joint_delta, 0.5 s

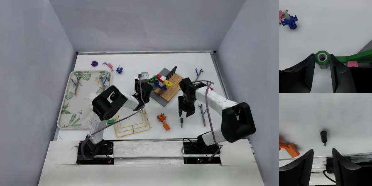R joints 20 83 50 -55 0 26, 189 -219 69, 4 2 -100, -11 -99 -2, 37. L joints -48 119 56 47 -56 -9, 418 51 86, 97 16 -17, 15 -99 -7, 28. Camera -173 54 959, 50 0 -87, -1 -100 0

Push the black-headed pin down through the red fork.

R502498493491501500499 L500500500500500500472
